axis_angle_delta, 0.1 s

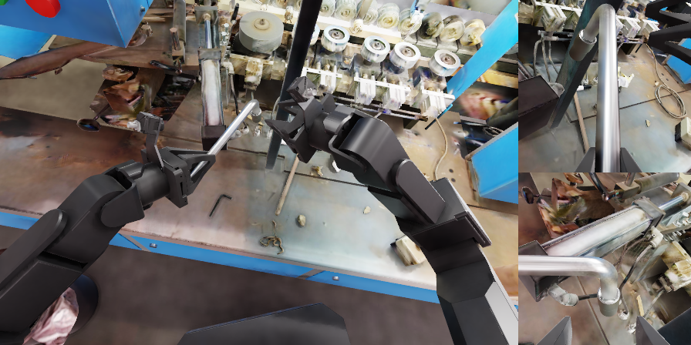R 526 -38 372, 73 53 -44, 67 -70 25, 37. L 472 95 336, 47 -83 -31, -71 -56 43, 14. Camera 230 88 766, 42 -16 -89, -18 -98 9

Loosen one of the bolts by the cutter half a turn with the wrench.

right position: 0.7 0.4 -0.4; rotation: 0.40 -0.71 0.58 0.9; gripper: 3.8
left rotation: 0.31 0.19 -0.93 0.1; gripper: 0.0
